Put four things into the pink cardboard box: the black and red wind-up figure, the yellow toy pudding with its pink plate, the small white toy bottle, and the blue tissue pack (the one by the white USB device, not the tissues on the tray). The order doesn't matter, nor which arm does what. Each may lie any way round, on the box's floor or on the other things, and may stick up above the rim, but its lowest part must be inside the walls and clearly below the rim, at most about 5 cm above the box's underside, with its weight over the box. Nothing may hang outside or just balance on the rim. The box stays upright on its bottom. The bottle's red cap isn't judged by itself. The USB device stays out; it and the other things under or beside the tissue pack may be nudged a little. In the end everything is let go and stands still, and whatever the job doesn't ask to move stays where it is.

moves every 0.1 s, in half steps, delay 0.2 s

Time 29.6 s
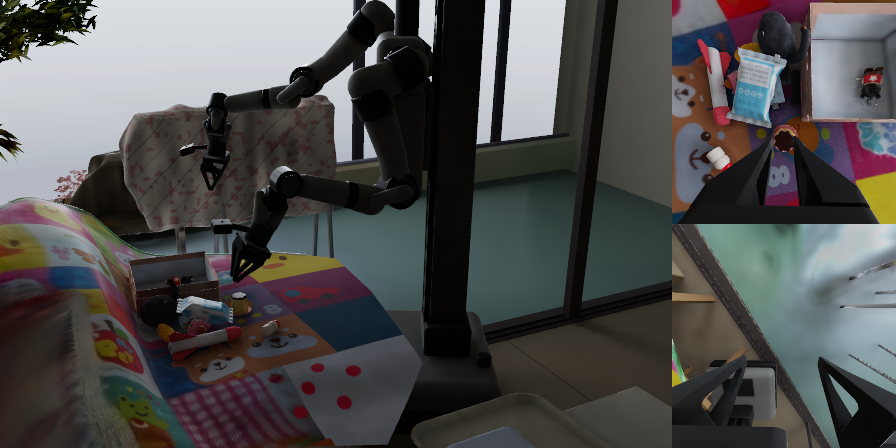C519 R406675828486599501504500600089e480590802 L442680664451585483467500594025e538638702

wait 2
L506516502500500498540
L508528502502500496540
L510538504502500496528
L506536506502500496509
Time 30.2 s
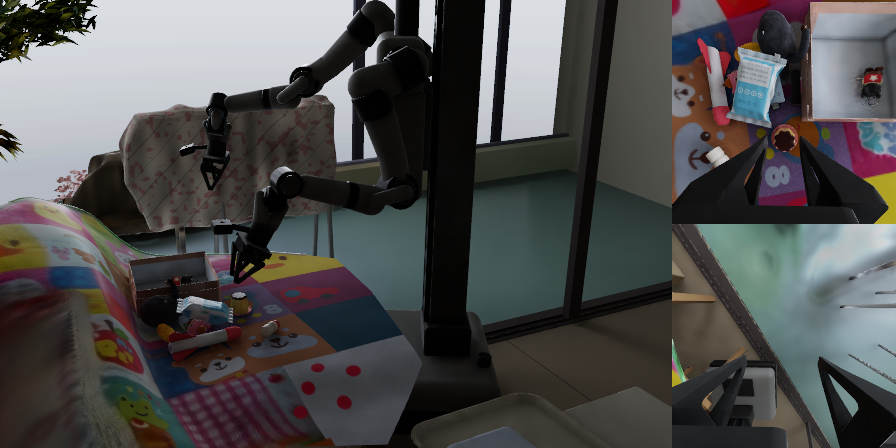C519 R406675828486599501504500600089e480590802 L442682664452586483467500594059e538638702

L504540504
L502544504
L502550504
L502554506
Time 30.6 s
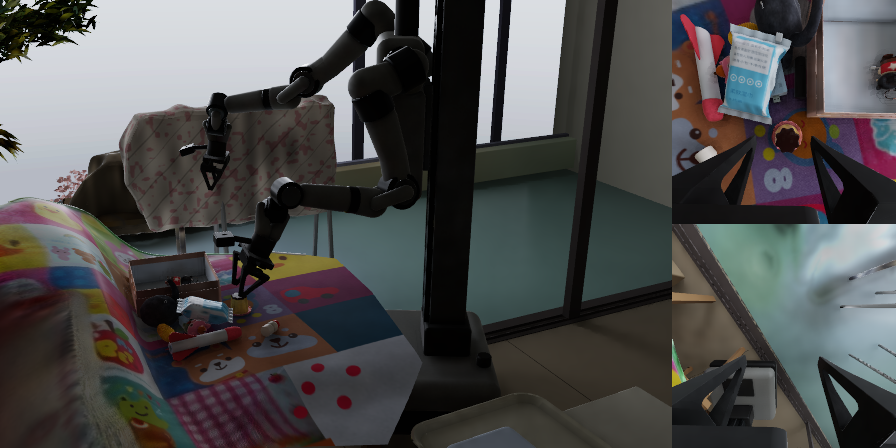C519 R406675828486599501504500600089e480590802 L443689663453587483466500594067e538639702

L502540506500500498460
L500524506500500498460
L496510504500500500473
L498508504500500500490
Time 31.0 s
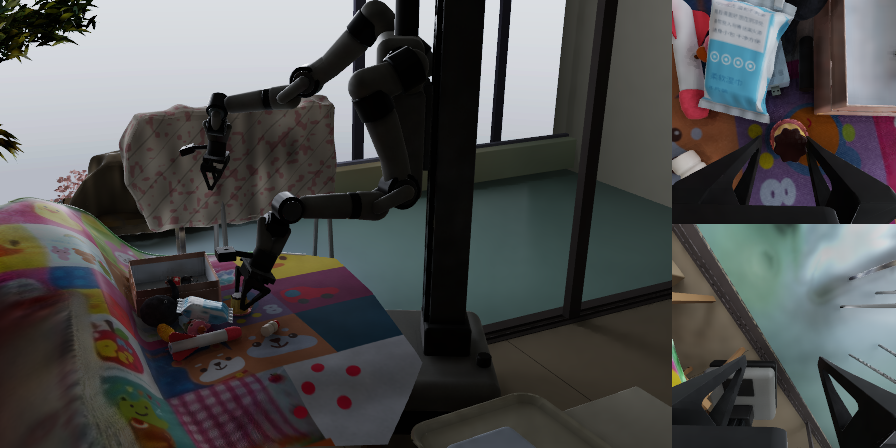C519 R406675828486599501504500600089e480590802 L444697663454587483466500594037e539639702

L498510504500500500490
L498510504500500500490
L500496506
L502484506
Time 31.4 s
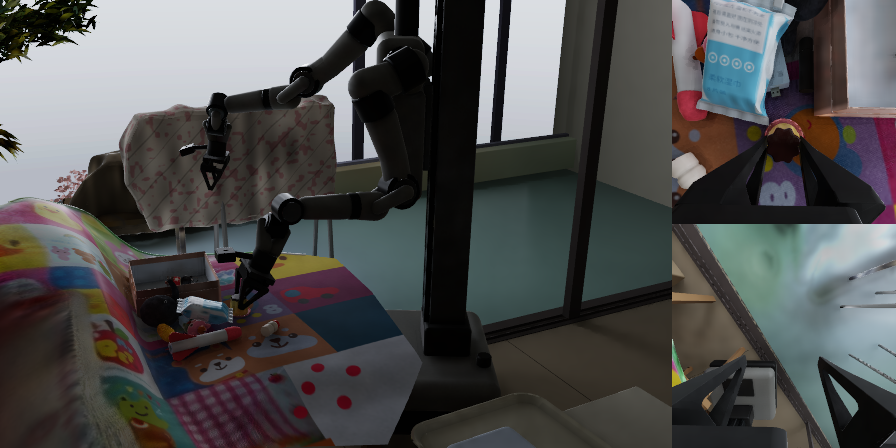C519 R406675828486599501504500600089e480590802 L444697663453587483466500594037e539639703

L502460506
L498438502
L494434504
L492436504
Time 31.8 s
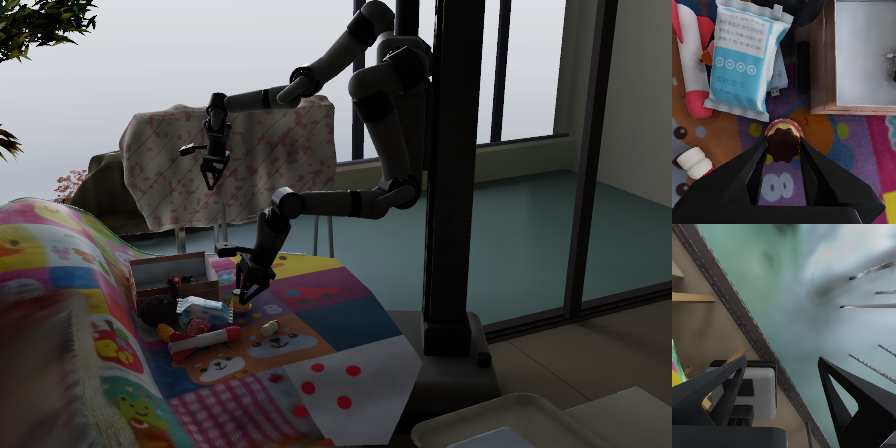C519 R406675828486599501504500600089e480590802 L444691664454587484466500594037e539639703

L494462500
L494484498
hold
hold
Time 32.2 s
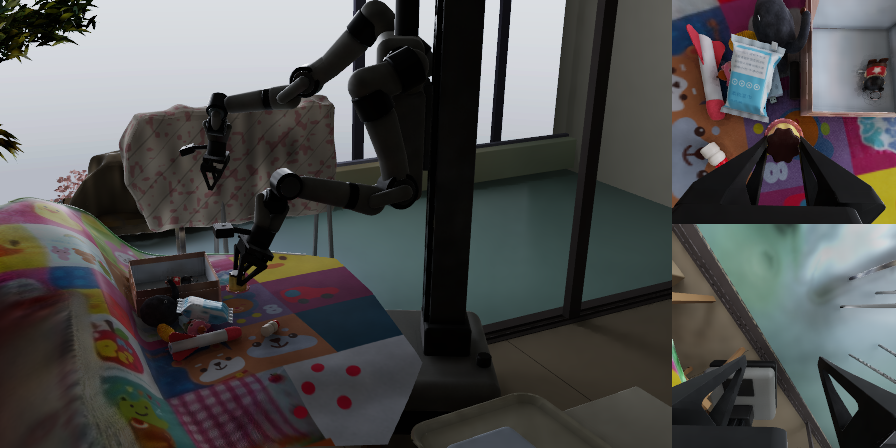C519 R406675828486599501504500600089e480590802 L443682665453587484467499594037e538639702

hold
L482470507
L465442515
L429424527498502506490
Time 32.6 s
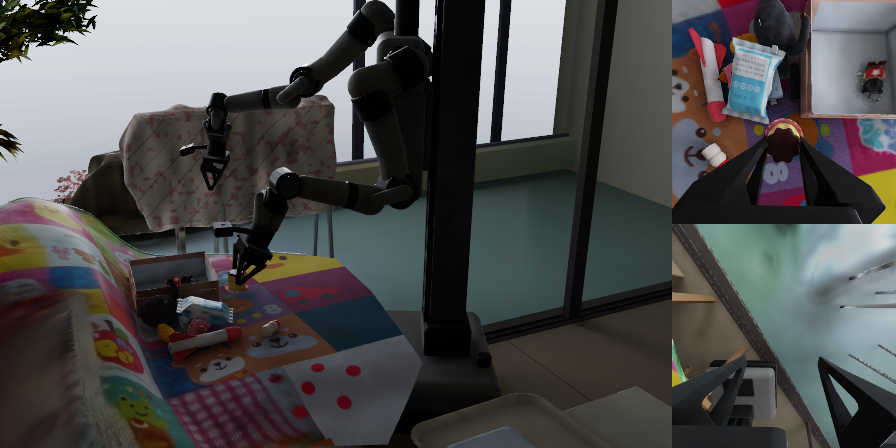C519 R406675828486599501504500600089e480590802 L444682665456588484466500594037e535638702

L407424538500504510490
L413456539502506510490
L427484531502506510490
L431492531502508512490
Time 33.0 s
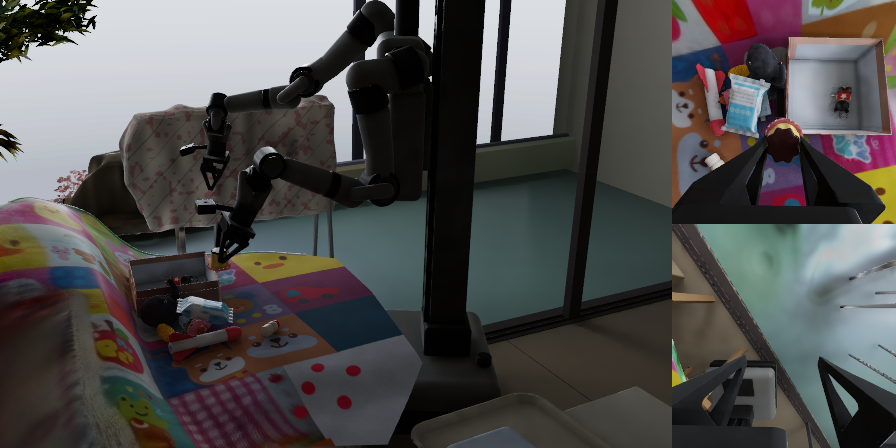C519 R406675828486599501504500600089e480590802 L428668671450585485468498595037e525636703

L431498531502506510490
L427498531502506512490
L421490535503508514490
L453496520500506508490
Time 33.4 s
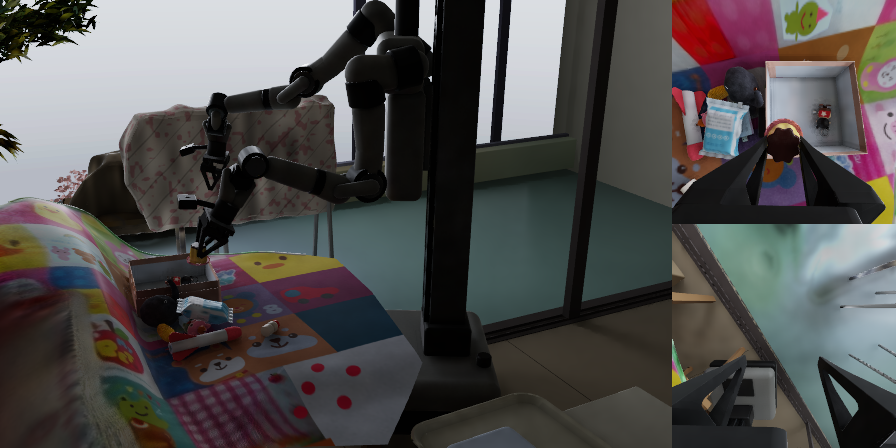C519 R406675828486599501504500600089e480590802 L416669676444582489472493596037e517634704

L453498522502506508490
L439500528502506512490
L425498537503508514490
L451494528502506508490
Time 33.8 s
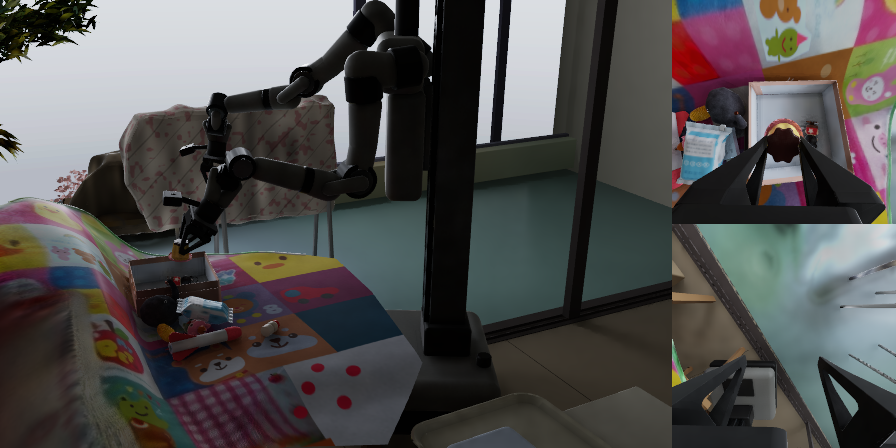C519 R406675828486599501504500600089e480590802 L406669680439579492476491597037e511631705

L457508522502506508490
L447526526502506510490
L439534532502508512490e466480511
L455542528502506508490
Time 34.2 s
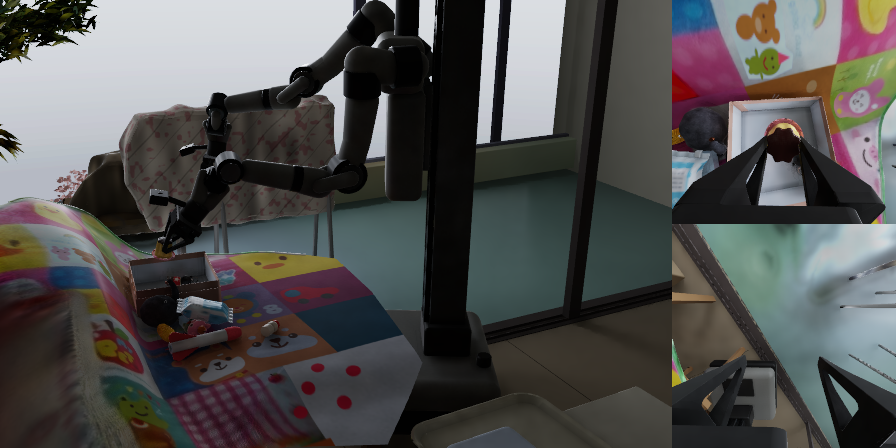C519 R406675828486599501504500600089e480590802 L396672684434575496480488597037e506628705

L471554517
L480562511
L488540504
L490526506
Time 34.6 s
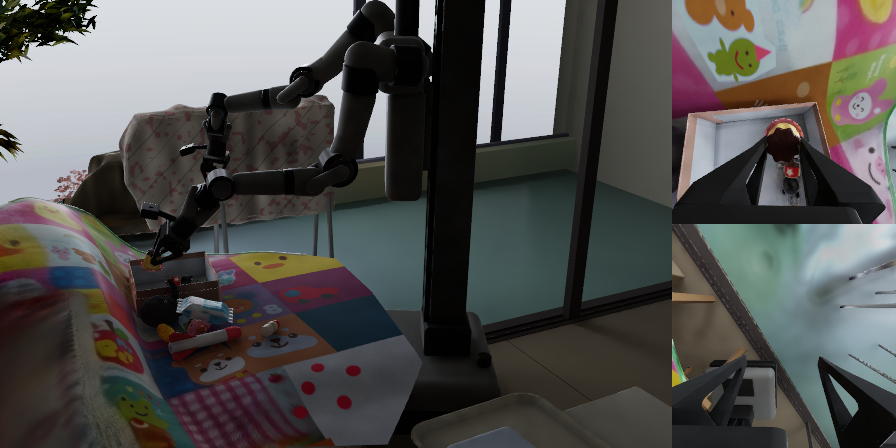C519 R406675828486599501504500600089e480590802 L389683688432573498482486597037e501625707

L486524505
L492530504
L496528504
L494520504
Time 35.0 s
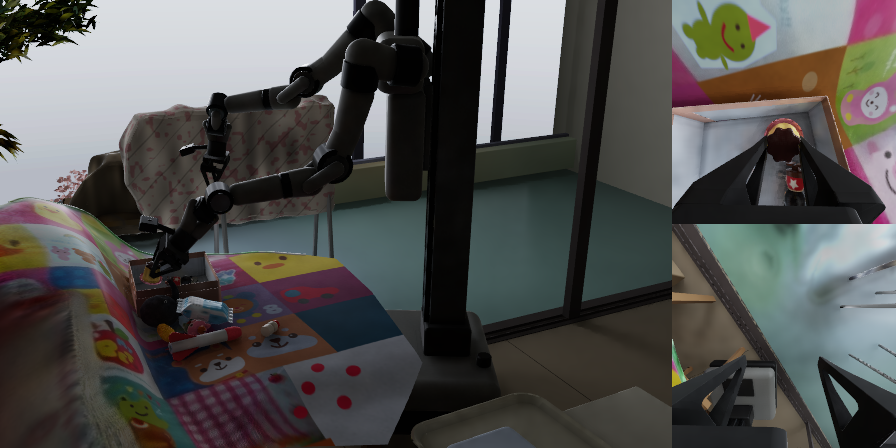C519 R406675828486599501504500600089e480590802 L389690689432573498482486597037e498622706

L492510502
L492508502
L494512504
L494514504
